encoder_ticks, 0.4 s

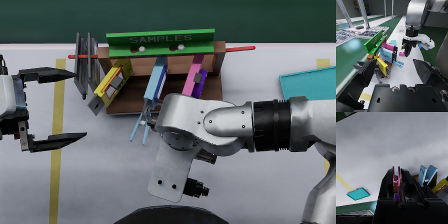R joints -95 -38 84 -20 5 17 77, 197 -10 75, -8 1 -100, 29 96 -2, 15. L joints -37 96 -49 -3 -80 -17 -65, 247 141 176, 20 -94 -27, -98 -21 3, 82. Camera 87 5 847, 22 1 -98, 0 -100 -1
963,1621,3000,1821,2109,2245,2925,15,1629,3142,1486,2018,1142,1856,1305,82

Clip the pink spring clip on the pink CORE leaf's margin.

920,1653,3018,1859,2156,2247,2898,0,1613,3133,1493,2016,1150,1867,1305,82
